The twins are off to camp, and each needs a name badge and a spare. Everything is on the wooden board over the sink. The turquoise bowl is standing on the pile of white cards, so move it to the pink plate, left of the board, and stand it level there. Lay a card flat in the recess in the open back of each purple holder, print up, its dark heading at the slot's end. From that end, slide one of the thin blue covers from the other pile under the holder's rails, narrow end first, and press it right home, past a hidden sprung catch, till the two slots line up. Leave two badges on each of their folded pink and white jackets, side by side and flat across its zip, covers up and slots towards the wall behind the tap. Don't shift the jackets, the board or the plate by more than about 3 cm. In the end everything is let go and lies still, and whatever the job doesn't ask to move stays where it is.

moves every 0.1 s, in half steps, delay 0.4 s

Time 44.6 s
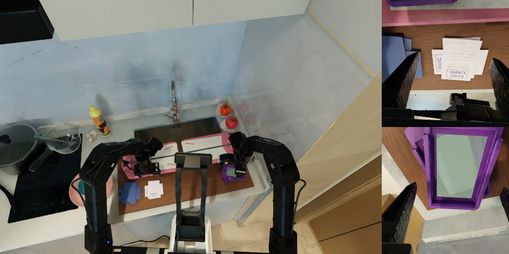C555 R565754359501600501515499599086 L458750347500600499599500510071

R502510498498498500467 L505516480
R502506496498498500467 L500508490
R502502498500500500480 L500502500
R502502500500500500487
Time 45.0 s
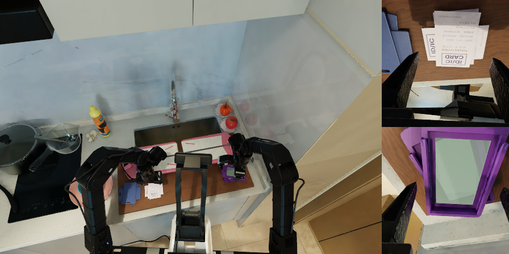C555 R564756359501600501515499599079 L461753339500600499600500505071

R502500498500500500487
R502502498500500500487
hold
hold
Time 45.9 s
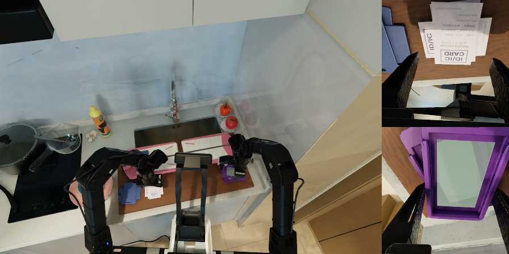C555 R564757358501600500514500599066 L462753338500600499600500505071

R433494487502488502490
R429498485500488500490
R427496484500486500490
R425496486502486502490
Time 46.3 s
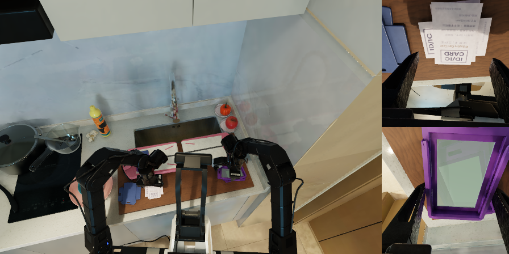C555 R553753355500600500506500600066 L462753338500600499600500505071

R423496486502488502490
R427496486502488502490
R425498484502486502490
R423498484502488502490
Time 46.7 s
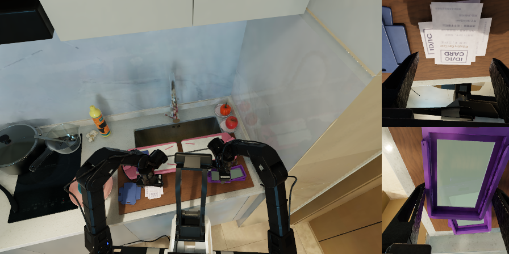C555 R542753352501600500499500600066 L462753338500600499600500505071

R425498484500488502490
R437504487500488500490
R449506490502490500490
R458508492502492502490
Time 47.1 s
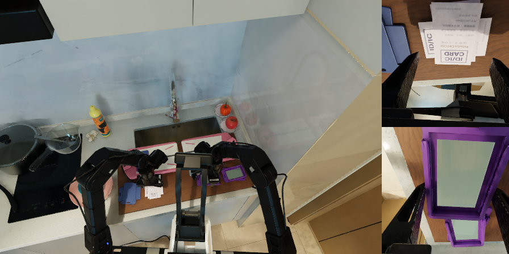C555 R527754348500600500490500600066 L462753338500600499600500505071

R464504494502492502490
R474502497
R482504499502496502490
R488508499
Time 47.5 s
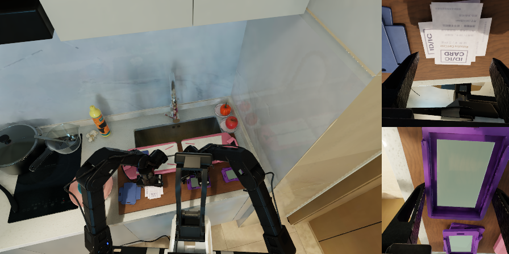C555 R518756346501600500484501599066 L462753338500600499600500506071

R490512500502496500490
R492512500502494500490
R492514498
R492512498500496500490
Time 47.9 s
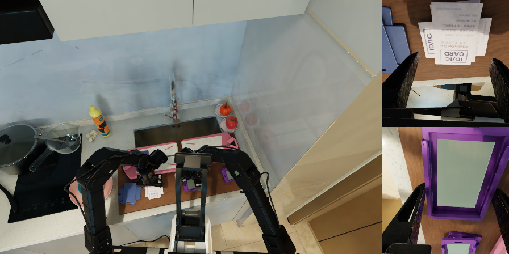C555 R516757346500600500483500598066 L462753338500600499600500506071

R494506500
R496502500
R494496502
R496494502
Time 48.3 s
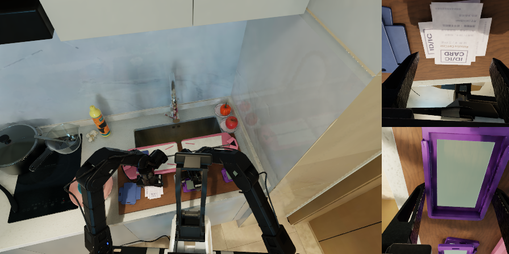C555 R515760345501600500479500598066 L462753338500600499600500506071

R496494502
R494494502
R496496502
hold
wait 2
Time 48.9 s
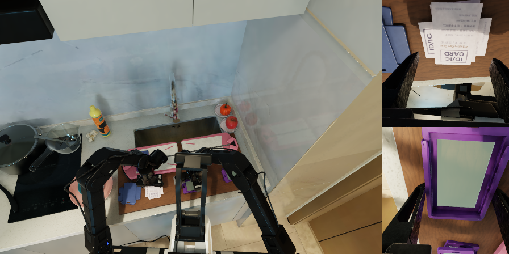C555 R515761345501600500479501598066 L462753338500600499600500506071

R494504496 L500522502
R490508494500502502490 L500544504
R492512496 L498548500
R498516498 L496538498
R504516498 L498526498
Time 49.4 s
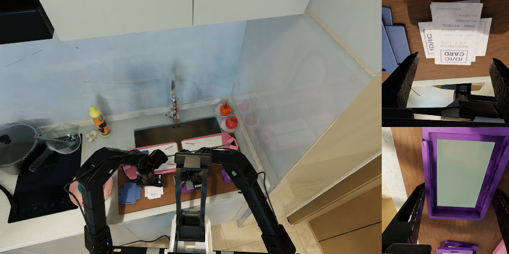C555 R514761345501600500479500598066 L462754339501600500600499506071

R504514498 L498520498
R502510498500500498521 L498516496
R502506498500500498521 L498512496
R502504498498500500515 L498508496
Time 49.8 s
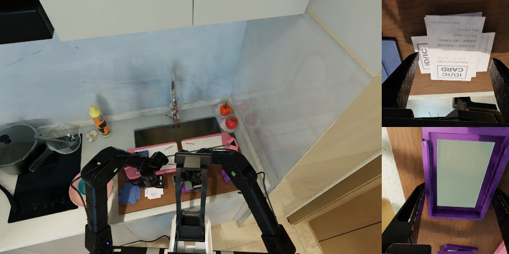C555 R513762345499600501479499598066 L462761340500600501600500506071

R502504498 L498506498
R510498502497500514500 L498504498498500500471
R520492505493500530500 L498504498498500500471
R541482512494502536500 L500504498498500500483
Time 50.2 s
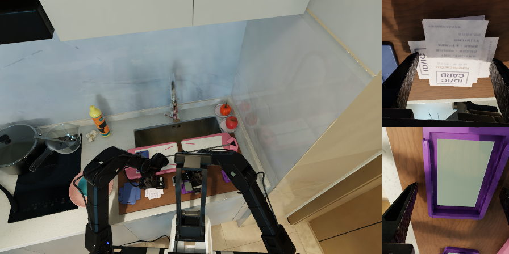C555 R513763345499600501479499598086 L462762339500600500600500506071

R549478516494504536500 L500504498498500500490
R557478511492504536500 L500486500500500500490
R563478511492504536500 L500468500500500500490
R567476515492504536500 L500452500
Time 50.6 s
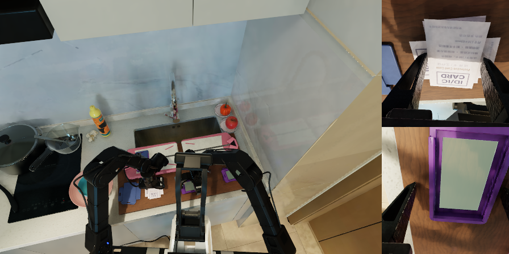C555 R516761346479598496477499597086 L462763339500600500600500506052

R565476515492504534500 L504444506
R561480513492504534500 L504460506504542498490
R555482509492502534500 L502480504504584498490
R547486510492504534500 L500492502502594500490
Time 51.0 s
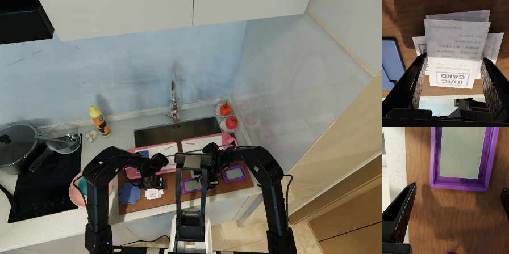C555 R526757348453588489477500597086 L462758338499600498600501506052

R539488510490504535500 L500494502502594500490
R524496505493502518500 L522496503500568500490
R512506503 L544498506500542502490
L565502509500534502490
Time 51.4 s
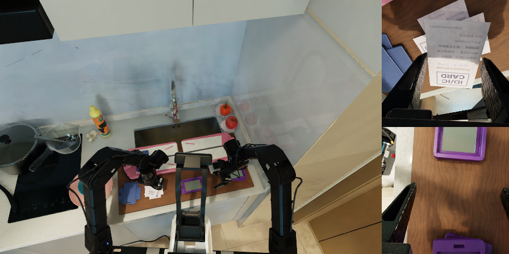C555 R534753350434573486477498597086 L462755339500600499591499458052

L572502506500530500490
L566502507500524500490
L566502507500524502490
L571502509500526502490
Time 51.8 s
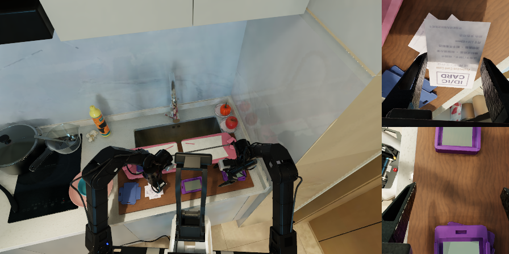C555 R538752351428567485479499598086 L469754340500600500568500427052

L574502508500526500490
L574502508500526500490
L574504508500526502490
L570504507500524502490
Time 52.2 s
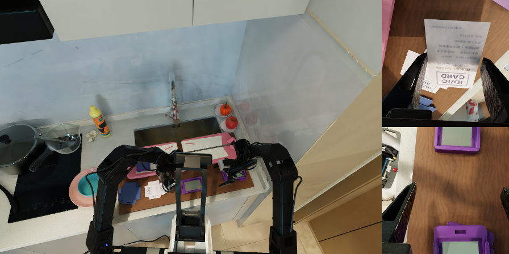C555 R538752351428567485479500598086 L484754342500600499553499415052

L546506502500514502490
L536506502500514502490
L534504504500518502490
L536502504502516500490
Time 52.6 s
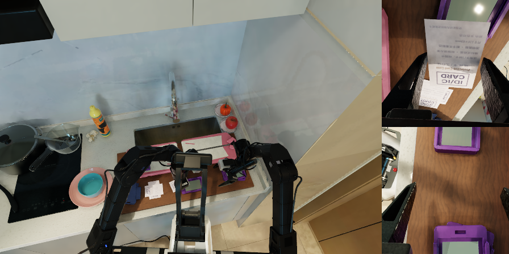C555 R538752351428567485479500598086 L496754344500600499540499408052

L530504501502514500490
L524502501500512500490
L514500501500506500490
L510504502502504500490
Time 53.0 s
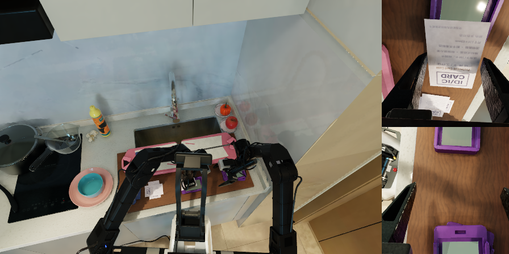C555 R538752351428567485479500598086 L504755345500600499529499404052

L506508502502506500490
L508510504502508500490
L508510504502506500490
L506508504502504500490
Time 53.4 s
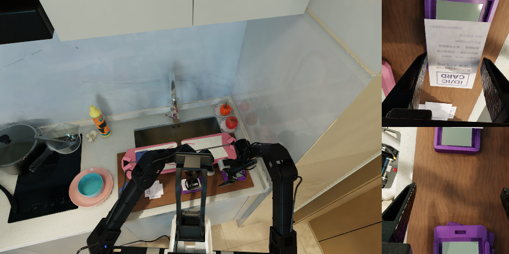C555 R538752351428567485479500598086 L506756345500600499525499403052

L504502504
L502498504
L500496504
L500496502
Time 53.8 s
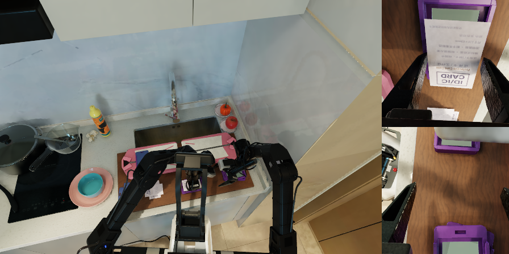C555 R538752351428567485479500598086 L508759345500600499521499402052

L500496502
L500496502
L500496502
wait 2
L500504500498500500490
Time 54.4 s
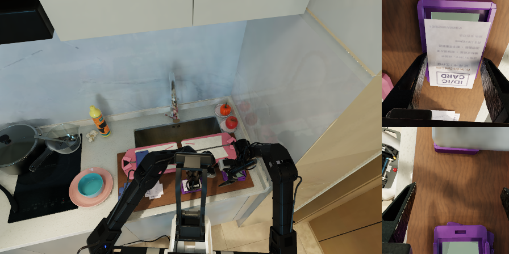C555 R538752351428567485479500598086 L508759345500600500520500402052

L502512498
L504512498
L502514498
L500510500
L498506498
L498504498498500502514
L500502498498500502513
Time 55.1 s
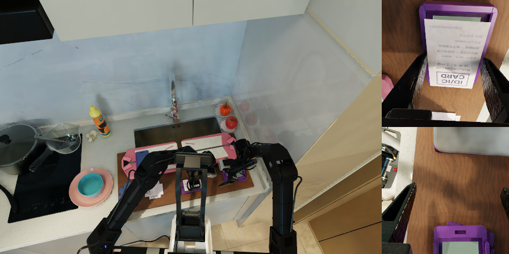C555 R538752351428567485479500598086 L509759346501600500521500402052

L500504498498500500509
hold
hold
hold
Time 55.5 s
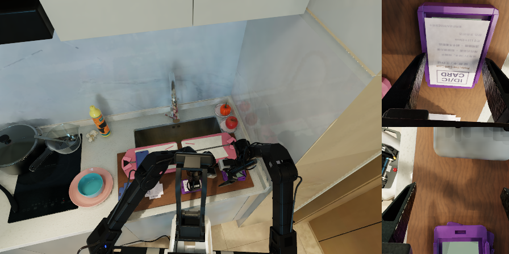C555 R538752351428567485479500598086 L508760345500600500520500402063

hold
hold
L492478498500510500500
L486456497502520500500
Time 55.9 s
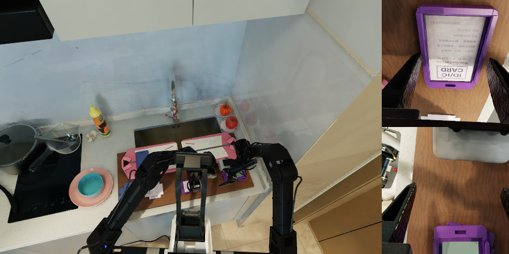C555 R538752351428567484479500598086 L508760345500600499519499402064

L461456490502524500518
L443462485502526498518
L441472487500520498510
L437480489502518498500
L431486485502520498500
L429490481502520500500
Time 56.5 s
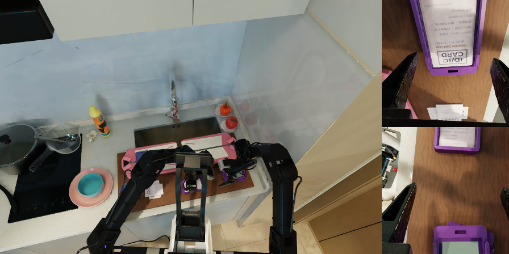C555 R538752351428567484479500598086 L501755342499600498501498400081

L429488483502520498500
L427490482502522498500
L429490481502520498500
L429492481502520498500
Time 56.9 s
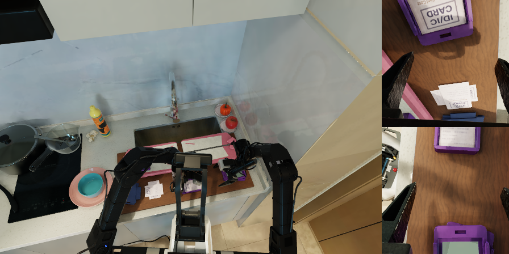C555 R538752351428567484479500598086 L490754340499600499488499401082

L427492482502522498500
L429492481502520500500
R488506495 L431492481502520500500
R474512491 L429494481502522498500
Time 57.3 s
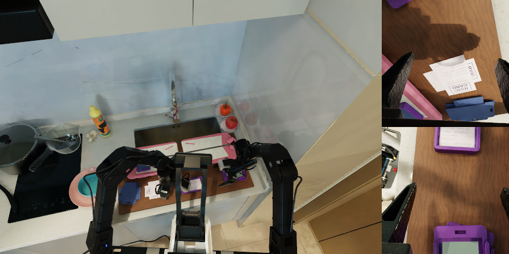C555 R538752351428567484479500598086 L476754336500600499470499404082

R467514488 L431494481502520498500
R459520484 L431494481502518500500
R451524484 L429494481502520500500
R447526481 L431496481502520500500
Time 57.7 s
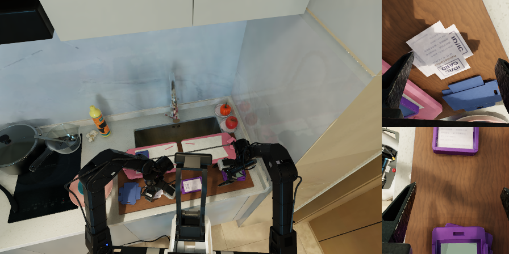C555 R535753351427567485479499598086 L461754332499600499452499412082

R455524482 L439494485502518498500
R465520486 L449496488502516498500
R471516489500500500500 L460496492502512500500
R478512491 L468496492502510500500
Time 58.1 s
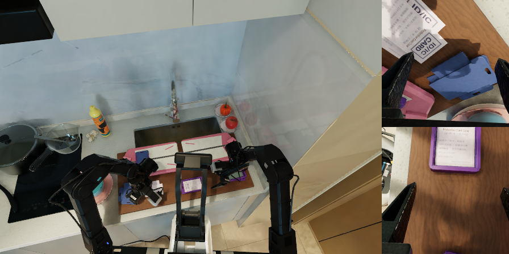C555 R527757349427567485479499598086 L449754329499600499440499420082

R484510491 L478498493502506500500
R488508493 L480498495502508500500
R490508494 L484498497502512500500
R492506494 L484498497502510500500
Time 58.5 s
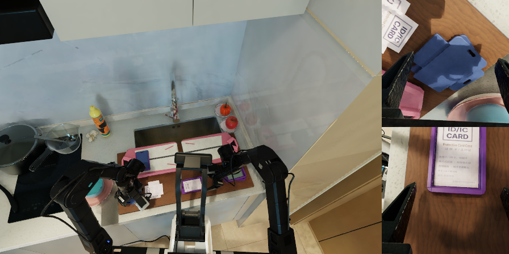C555 R521760347427567485479499598086 L440753326500600499431499428082

R492506494 L486498497502510500500
R492506494 L486498495500510500500
R492508494 L486500495500510500500
R494506496498502500466 L490500498502538500500
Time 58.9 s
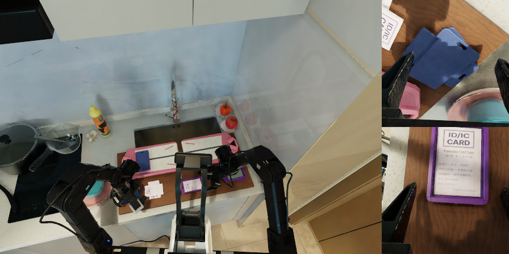C555 R519761347427567485479499598086 L437753325500600499425499434082

R498504496498502500466 L496500500502568500500
R500502496500500500479 L500498500500578500500
R500502496500500498487 L500498500500578500500
R500502496500500498487 L500500500500542500500
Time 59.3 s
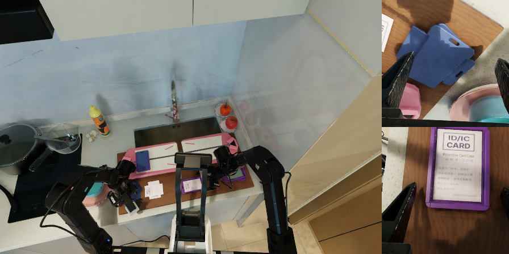C555 R518762346427567485480499598074 L435753325500600499415499447082

R500502496500500500487 L500500500500508500500
R500502496
R502502496
R500502496
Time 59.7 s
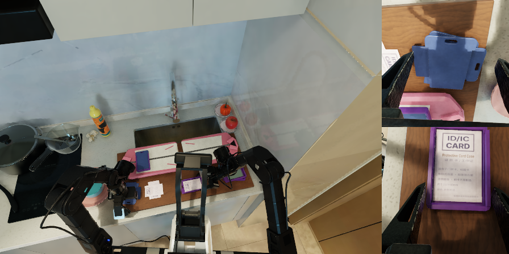C555 R517762346427567486480499598066 L435753325500600500400500493082

hold
L502520498
L504542496
L502544492
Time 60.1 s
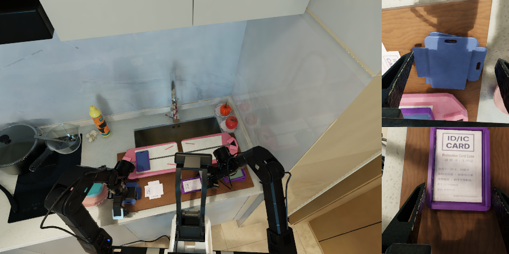C555 R517762346427567486480498598066 L435753325500600500400500493082

L500536490
L500526494
L500520496
L500514496
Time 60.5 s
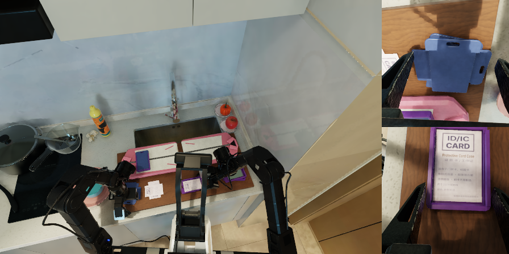C555 R517762346427567486480498598066 L435758325500600501400500493082

L500512498
L500506498
L500504498
L500502498500502500468
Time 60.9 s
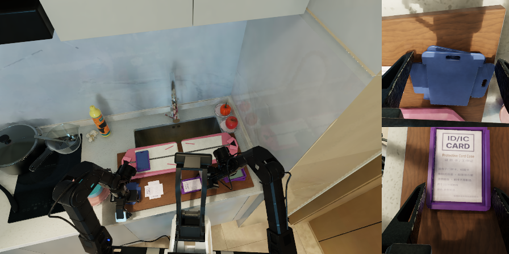C555 R517762346427567486480498598066 L435762324500600500400500492082

L500502498500502500468
L500502498498500500481
L500500498498500500485
L500500500500500500485
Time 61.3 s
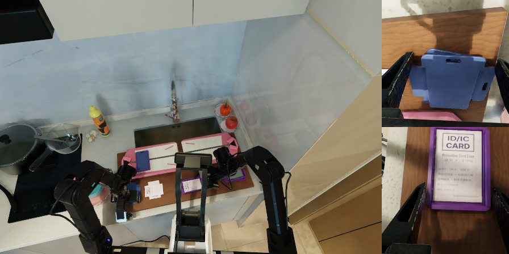C555 R517762346427567486480498598066 L435762324500600500400500492070

L500502498500500500485
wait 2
L500484500
L500470502
L500456504
L502448510506500500490
L502464508506456500490
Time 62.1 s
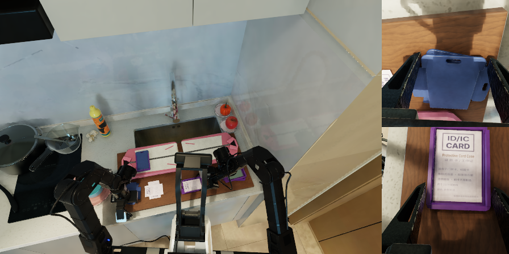C555 R517762346427567486480498598066 L435762324500600499400500493067

L502484508506414500490
L502494506504402500490
L502496504502402500490
L500496506502402500490
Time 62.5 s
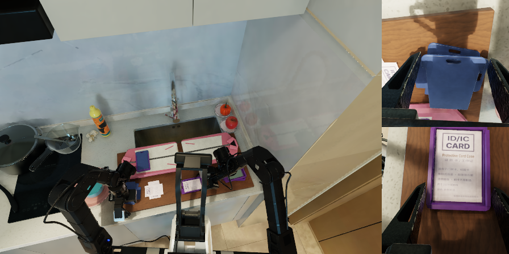C555 R517762346427567486480498598066 L435755323500600498405500470067

L500496504502402502490
L500498504502402502490
L502498504502404500490
L500498504502402500490
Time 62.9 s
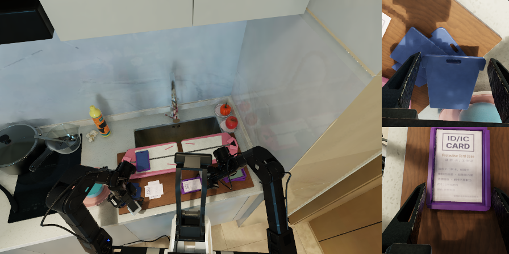C555 R517762346427567486480498598066 L435755324500600499452499412067

L500498504502402500490
L500498504502402500490
L500498504502400500490
L500498504502400500490
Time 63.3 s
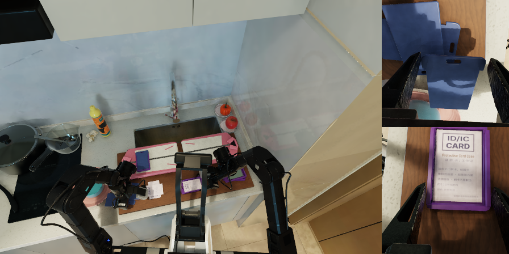C555 R517762346427566486480498598066 L435755324500600499516499401067

L500498504502402500490
L500498504502402500490
L500498504500400500490
L500498504500400500490
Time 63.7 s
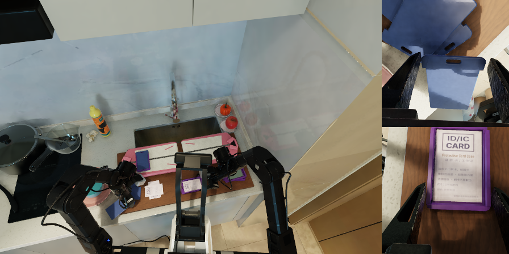C555 R517762346427566486480498598066 L435755324500600499580500439067

L498498504502400500490
L498498502502402500490
L500496504502402500490
L500496504502400500490
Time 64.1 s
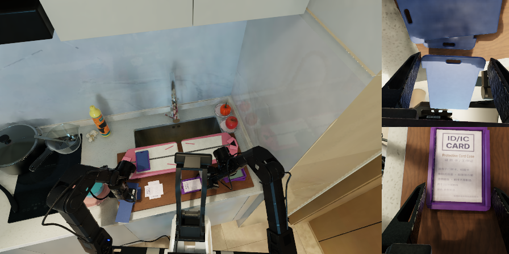C555 R517762346427566486480498598066 L435755324500600499599500511067

L500498502502400500490
L516498507502432502490
L535500512502462504490
L557500521502474504490
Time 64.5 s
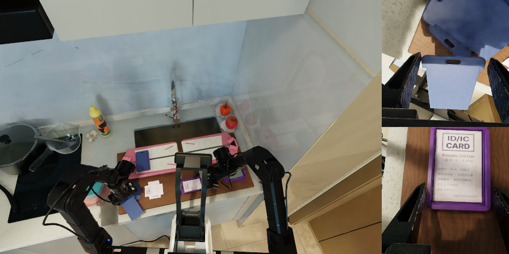C555 R517762346427566486480498598066 L435755324500600499564501576067

L569500527500478504490
L553500521500488502490
L555502519500488504490
L561500523502480506490
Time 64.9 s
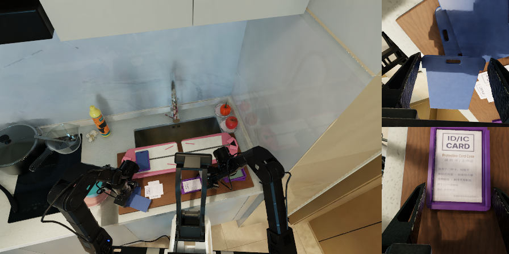C555 R517762346427566486480498598066 L442754326498600500525501597067

L565500523502486502490
L563502523500484502490
L561502521500480504490
L559504521500484504490
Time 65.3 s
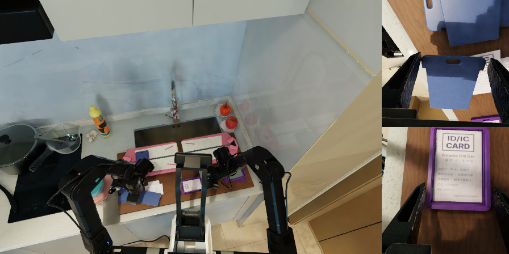C555 R517762346427566486480499598066 L452754330495600500513500599067

L535504512500494502490
L529504511500492502490
L527502511500486504490
L531500513502488502490
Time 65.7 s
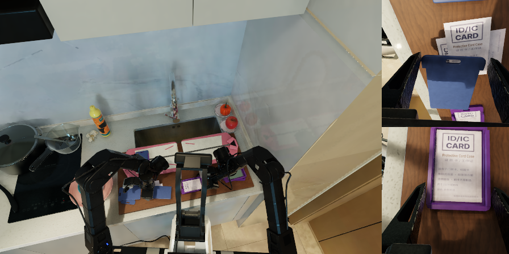C555 R517762346427566486480499598066 L463754334493600499499501600067

L525502511500492502490
L520502509500492502490
L514500505
L510504504502496502490
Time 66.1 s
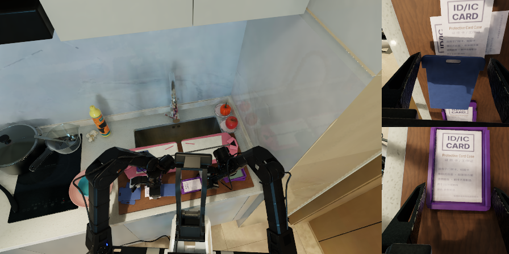C555 R517762346427566486480499598066 L468755336492600498491501600067

L510506506502492502490
L512508505502490502490
L510508506500492502490
L506504504
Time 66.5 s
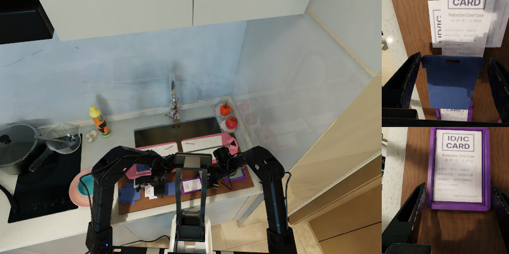C555 R517762346427566486480499598066 L471756337491600498486501599067

L504500502
hold
L502496502
L502496502
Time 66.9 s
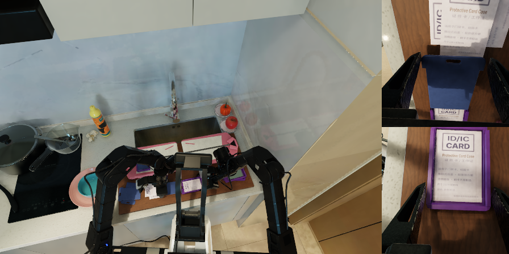C555 R517762346427566486480499598066 L472758337490599497481501598067

L502496502
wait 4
L500508500502498500490
L502516498502496502490
L508516500
L512514501500500500490
L516510501
L520506501500500496490
